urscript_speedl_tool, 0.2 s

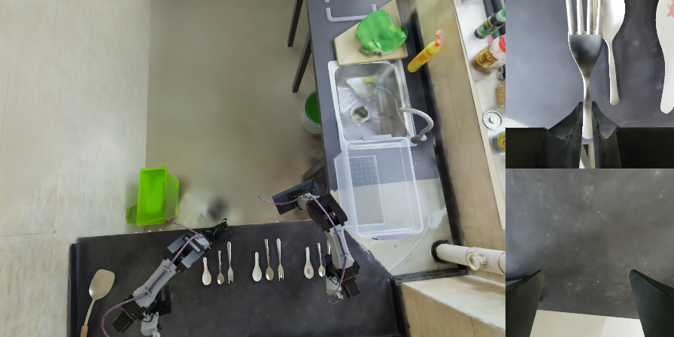R -385 1215 -313, 8 96 -27, -97 2 -22, 86. L 341 1289 -183, 0 99 -12, -100 1 8, 8. Camera 1348, 0 99 17, 100 0 0

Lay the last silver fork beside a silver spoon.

speedl(in_tool([0.000, 0.000, 0.000, 0.00, 0.00, 0.00]), a=5) # right
rq_move(1) # right
speedl(in_tool([-0.016, -0.020, 0.030, 0.02, -0.01, -0.15]), a=5) # left
rq_move(255) # left
